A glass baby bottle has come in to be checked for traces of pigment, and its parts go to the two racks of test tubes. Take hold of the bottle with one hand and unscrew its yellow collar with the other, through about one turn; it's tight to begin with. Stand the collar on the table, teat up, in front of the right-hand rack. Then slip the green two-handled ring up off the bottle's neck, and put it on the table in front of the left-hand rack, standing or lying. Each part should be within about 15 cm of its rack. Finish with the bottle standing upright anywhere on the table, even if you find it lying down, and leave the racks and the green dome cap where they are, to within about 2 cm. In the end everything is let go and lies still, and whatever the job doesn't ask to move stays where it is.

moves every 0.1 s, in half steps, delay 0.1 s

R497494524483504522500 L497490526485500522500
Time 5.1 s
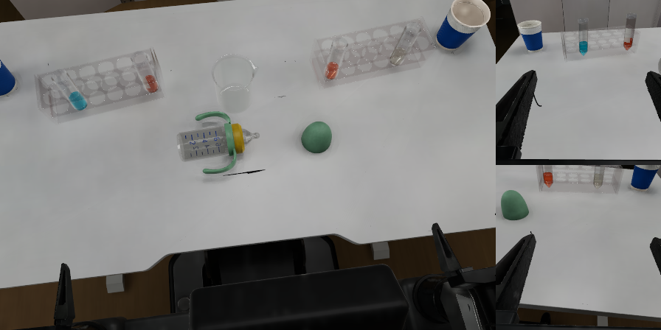C570 R583644277483511598598495518094 L421635257490496599599504510095

R494488550466508542500 L493480552470500545500
R487500583446516560500 L490486593451506564500
R483510605434522572500 L486492621443510579500
R478506576430528576494 L524492626438524557491
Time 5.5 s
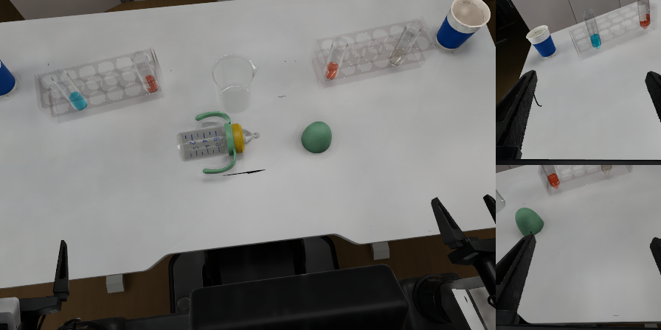C570 R581643289482531593593537505094 L420631270490515598589546502095

R466494544430528578494 L561484625438532530491
R455478518439524565489 L600484616441542519488
R459474507444528561492 L606490604447538517492
R460472499443534555489 L607504592453536520490
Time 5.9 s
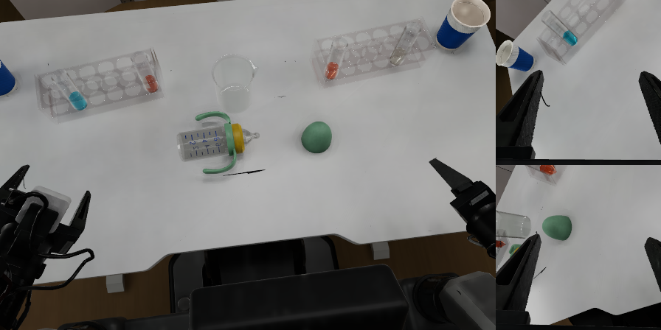C570 R575641294477558578562571466083 L432629290504548588578553468082

R462474495439542551493 L610510587457536521493
R461472491440546545495 L615524575459534523500
R463472487439550539500 L618532570460534525500
R464472481440554531500 L622544556460534527500
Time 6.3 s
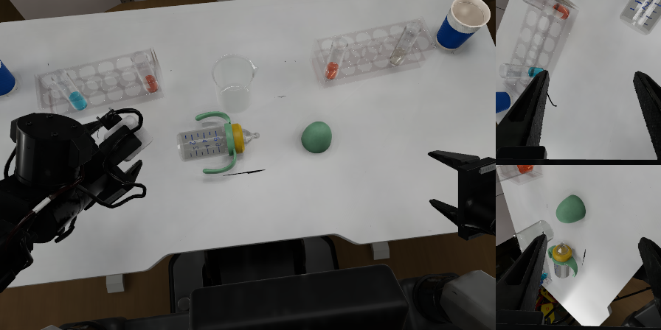C570 R568636291474578556514561422074 L453631305514572568559549436074

R466470480440558525500 L623550548462534527500
R471472478445558517500 L620558536466534528500
R475472477448558511500 L616562527470532526500
R480480481463542505500 L587550515477526521500
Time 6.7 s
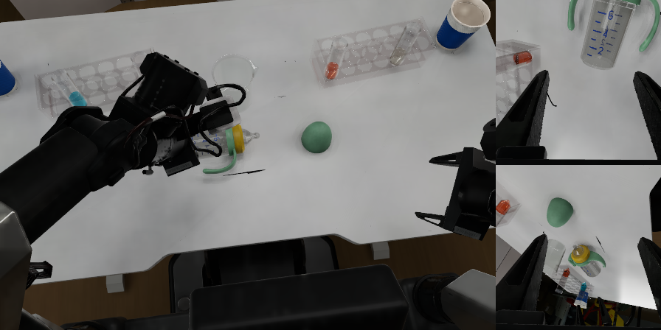C570 R562630285478594527461517410074 L478642313510590542530537412074

R485486490478526501500 L561538510484518516500
R492494497488512498500 L530518504493508507500
R496498501 L512506504
R498500504
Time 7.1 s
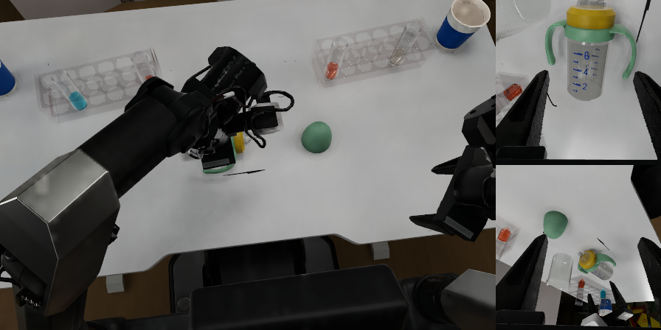C570 R561629283481596520451508413074 L486647314507594535521533408074

hold
hold
hold
L483528510489500507500
L465554520478500513500
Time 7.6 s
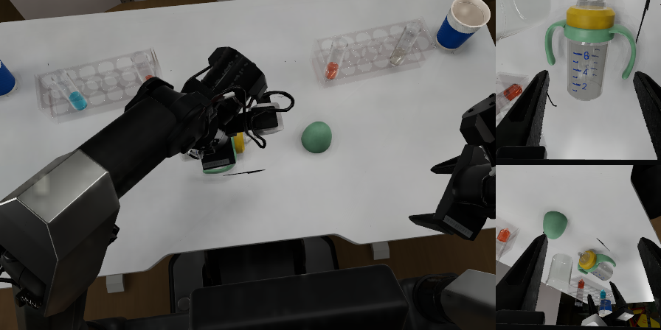C570 R561629283481596520451508413074 L485647314506594533519532407074

L456580529472496515500
L456592529470496514500
L471584521476498511500
L486578516485498508500
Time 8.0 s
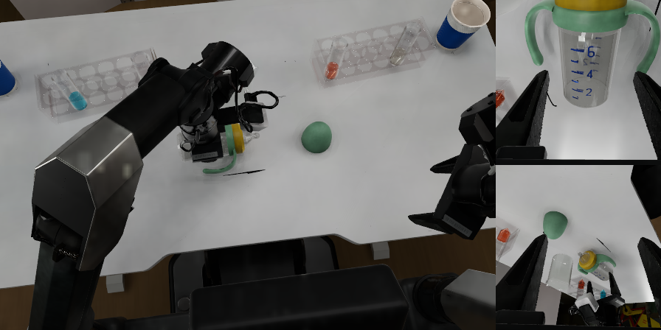C570 R560629283481596520451508413074 L478663319497599516519516403074

L497558510492500503500
L499542506
L498520502498500502460
L496508501498498502460
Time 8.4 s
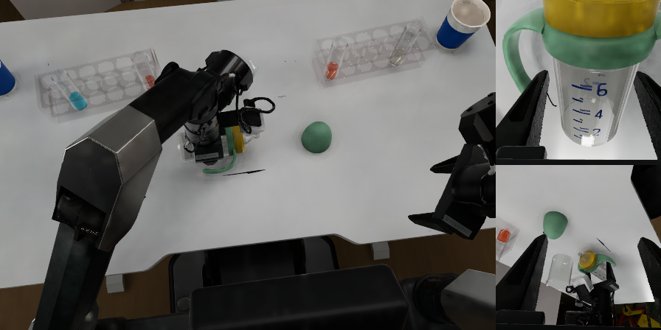C570 R560629283481596520451508413074 L478671320495599513518513403060

L498502502500500500460
L498502502500500500460
L500502502500498500460
L500502502500498500460
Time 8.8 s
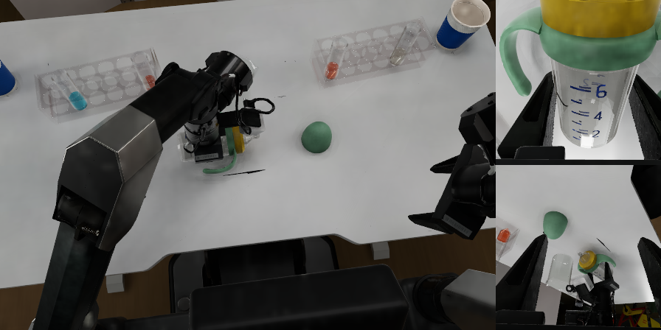C570 R560629283481596520451508413074 L478671320495599512518513403059

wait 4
L498476500
L500452500
L514442500512498498490
L530442502527496495490
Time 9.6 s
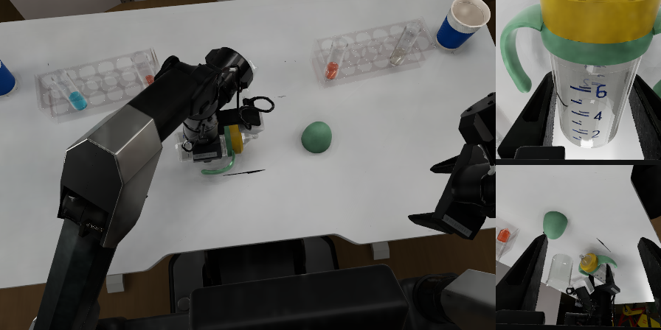C570 R560629283481596520451508413074 L477666320494599513520514403059

L554458489541494491490
L571474481552492487490
L580482470559488479490
L585486467562486474490
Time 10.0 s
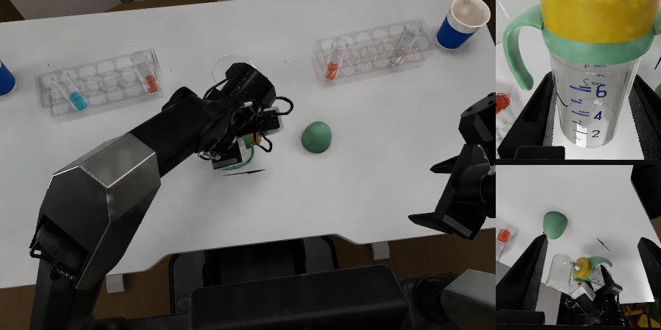C570 R560629283481596520451508413074 L487662319498592540529539413059

L589484465561486463490
L591484465560484457490
L591484467555484449490
L593486468552486442490
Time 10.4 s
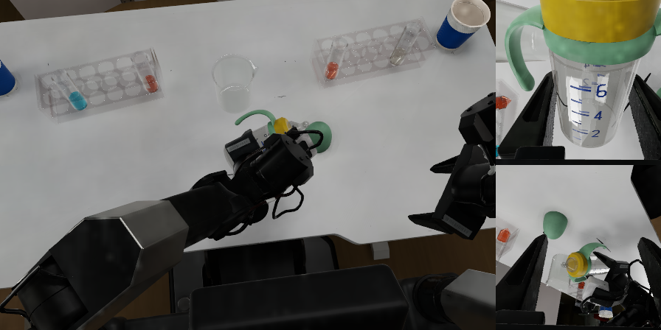C570 R560629283481596520451508413074 L506660313512561578557561444059

L593488468547484433490
L593494466541484429490
L597494466537486418490
L601494465532488409490
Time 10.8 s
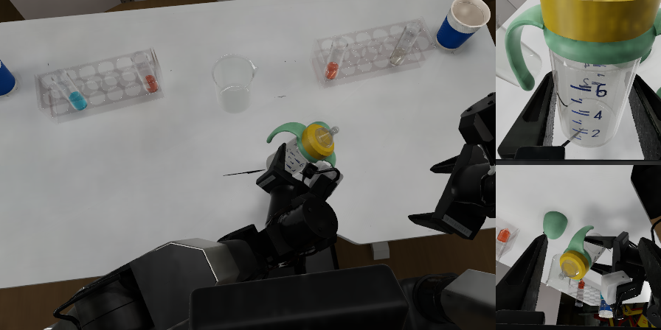C570 R560629283481596520451508413074 L524657308522525594589536470059

L582506470524492426490
L566516476515494443490
R473514521496500498500 L536516488508496469490
R448528542493500493500 L515512496504500486490
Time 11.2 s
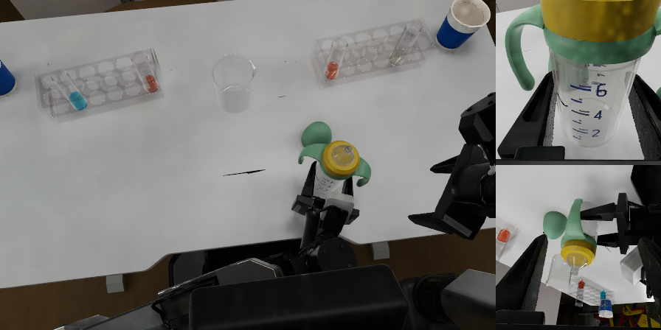C570 R559629284481596519450507414074 L537662303523505597597503477059

R421542563487498488500 L504502501503500494490
R410548571486498486500 L502500500
R424542559489498489500 L502502500
R444532543493498491500 L502504500
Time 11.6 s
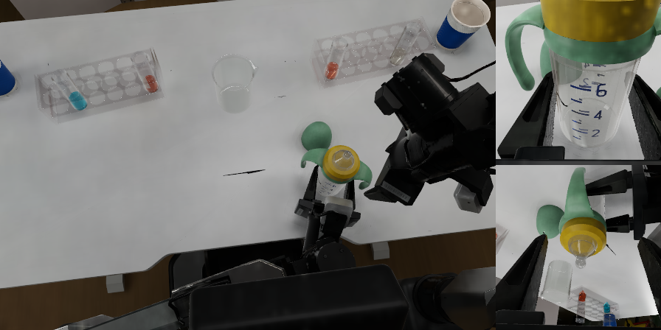C570 R546636295488599512451504413074 L537663303523504597597501477059

R473512521
R491502507
hold
hold
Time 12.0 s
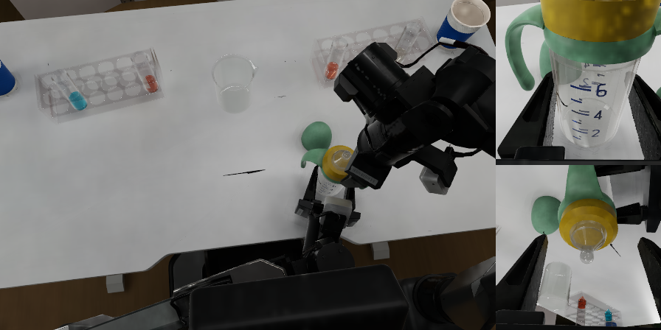C570 R540639299490599510452504413074 L537663303523503597597500477059

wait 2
R491514509493500493500
R482530518486502486500
R477546521484502486500
R482548516485502488500
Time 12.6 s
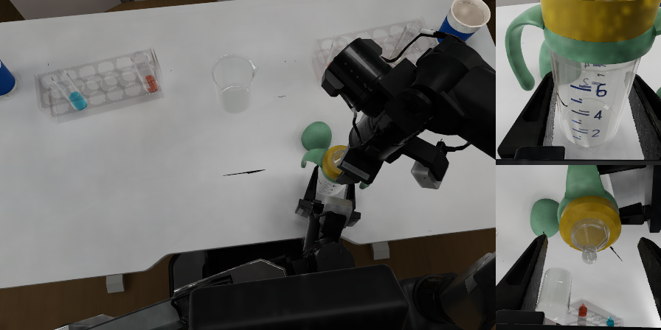C570 R538643302497600503451501413074 L537663303523503597597500477059

R491538507493502493500
R498532504
R500520500498500500460
R502508498498500500460
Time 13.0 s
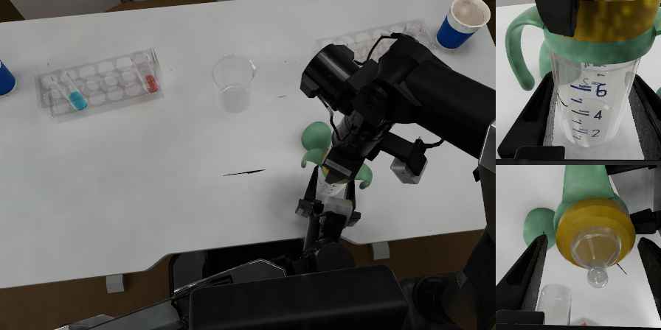C570 R536649302500600500450499413060 L537663303523503597597500477059

R502502500500500500460
R502502500500500500460
R502502500500500500460
hold
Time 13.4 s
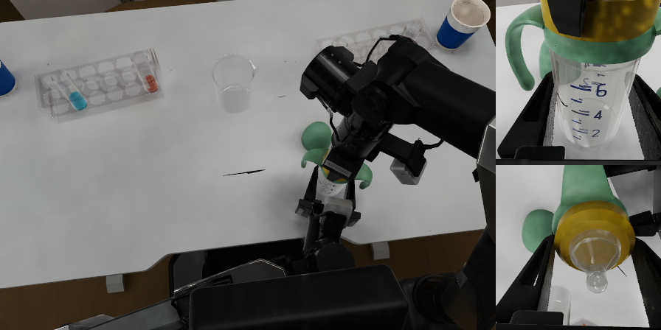C570 R536649302499600500450500413060 L537663303523503597597500477059

hold
hold
hold
R500502500500476500490
R500502500500454500490
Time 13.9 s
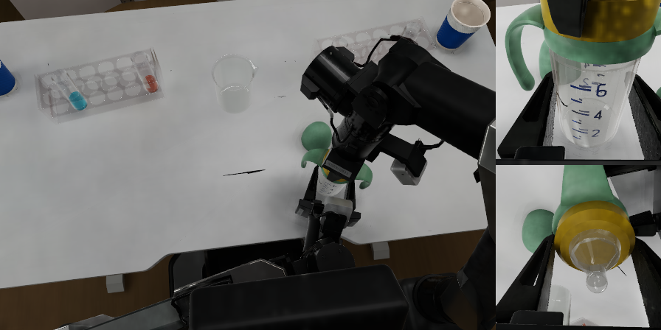C570 R537649302499600500456500410060 L537663303523503597597500477059

R500500500500426500490
R500500500500402498490
R500500500500396498490
R502500502500398498490
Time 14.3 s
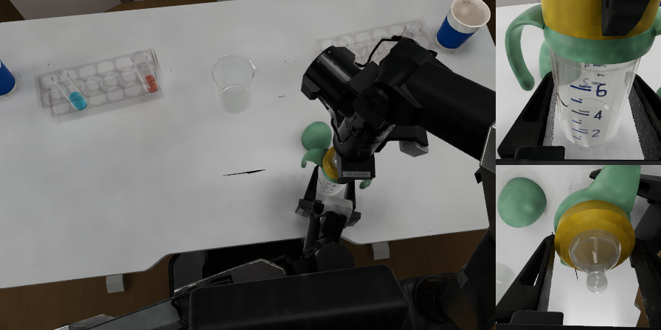C570 R536649302499600500521500402060 L537663304523503597597500477059

R502500502500398498490
R502500502500398498490
R499500504500398498490
R499500504500398498490
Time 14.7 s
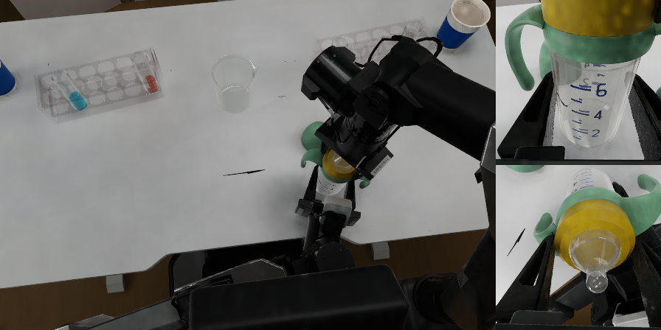C570 R537648302499600499584500445060 L537663304522503597597500478059

R501502504500398498490
R502502502500398500490
R499500504500398500490
R498500504502398500490
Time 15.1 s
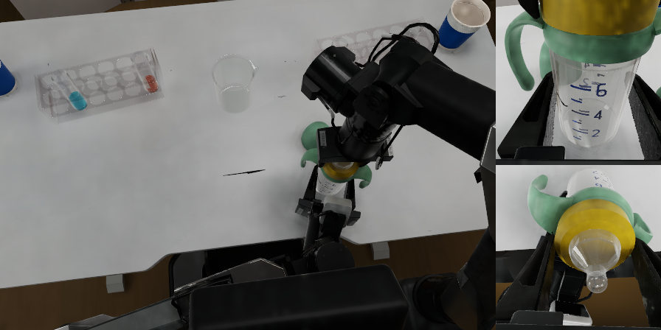C570 R537648302500600499598500521060 L537663304522503597598500478059

R498500504502398500490
R497498506500398500490
R498498504500398500490
R498500504500398500490
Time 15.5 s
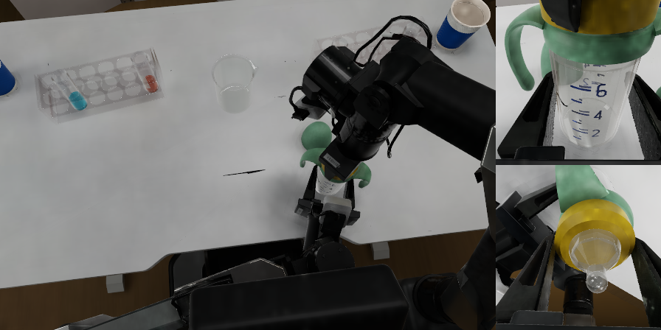C570 R537648302501600500554500584060 L537663304522503598598500478059

R498500502500398502490
R496500501500398502490
R496500501500398502490
R496498501498398500490
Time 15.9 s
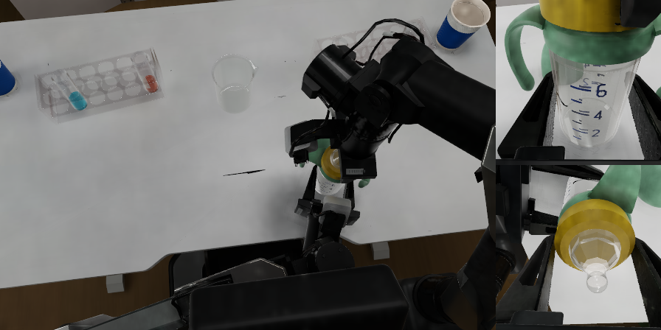C570 R537648302500600501478499598060 L536664304521503598598500479059

R496498499498398500490
R496500501498398500490
R498500500498398502490
R498500500498398502490
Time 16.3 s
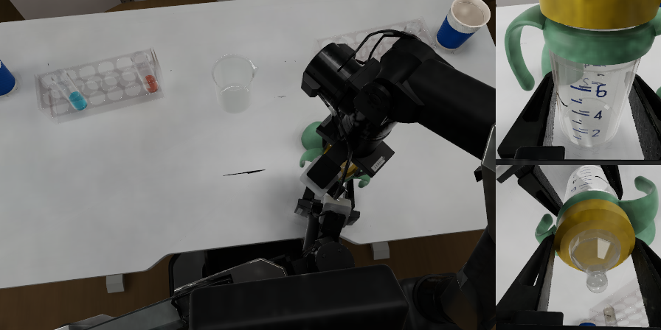C570 R537647303500600501416500554060 L537664304521503598598500478059

R498500500498398500490
R498500500500398500490
R498500498498398500490
R498500498498398500490
